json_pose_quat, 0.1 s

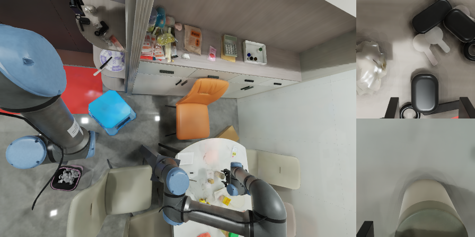R 17 -892 -158, 0 1 -100, -94 -34 0, 88. L 667 391 125, 7 -15 -99, -91 -42 0, 50. Camera 175 28 878, 18 -33 -93, 28 -89 37
{"right": {"position": [0.017, -0.892, -0.158], "rotation": [0.003, -0.819, 0.574, 0.001], "gripper": 0.088}, "left": {"position": [0.667, 0.391, 0.125], "rotation": [0.045, 0.840, -0.536, 0.070], "gripper": 0.050}}

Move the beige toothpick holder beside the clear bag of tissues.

{"right": {"position": [0.017, -0.894, -0.166], "rotation": [0.003, -0.818, 0.575, 0.000], "gripper": 0.087}, "left": {"position": [0.667, 0.391, 0.124]}}
